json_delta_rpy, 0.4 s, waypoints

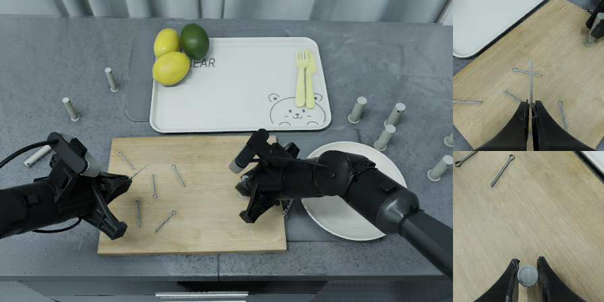R 321 -9 58, 29 57 -77, 87 -49 -4, 13. L 277 182 139, 54 -51 -67, -69 -72 -1, 2. Camera 5 11 705, 51 2 -86, 3 -100 -1

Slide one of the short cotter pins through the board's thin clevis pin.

{"right": {"position": {"x": 7.6, "y": -2.2, "z": -1.4}, "rotation": {"roll": -1.1, "pitch": -2.2, "yaw": -0.2}, "grip": 0.00}, "left": {"rotation": {"roll": -0.1, "pitch": 0.1, "yaw": -0.1}, "grip": 0.00}}
